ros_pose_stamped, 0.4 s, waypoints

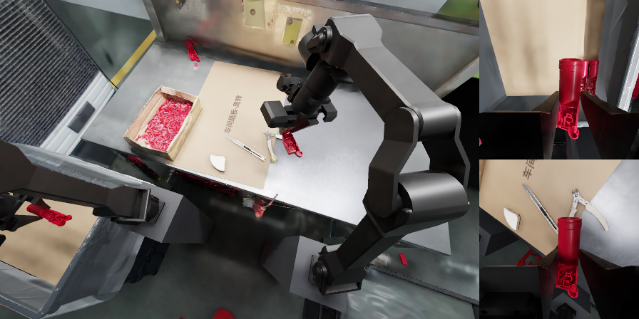R 297 -57 305, -17 20 -96, 56 -78 -26, 24. L -103 526 190, 1 -2 -100, 100 -3 1, 23. Camera -3 -26 737, 38 13 -91, 32 -95 0
right_pose: {position: {x: 0.2974, y: -0.0572, z: 0.3051}, orientation: {x: -0.943, y: -0.306, z: 0.051, w: 0.123}}
right_gripper: {position: 0.0237}
left_pose: {position: {x: -0.1031, y: 0.5258, z: 0.1898}, orientation: {x: 0.717, y: 0.697, z: -0.004, w: 0.009}}
left_gripper: {position: 0.0230}

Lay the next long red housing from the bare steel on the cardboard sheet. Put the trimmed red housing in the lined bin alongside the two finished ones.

right_gripper: {position: 0.0094}
left_pose: {position: {x: -0.1067, y: 0.5337, z: 0.1016}, orientation: {x: 0.718, y: 0.696, z: -0.005, w: 0.007}}
left_gripper: {position: 0.0103}
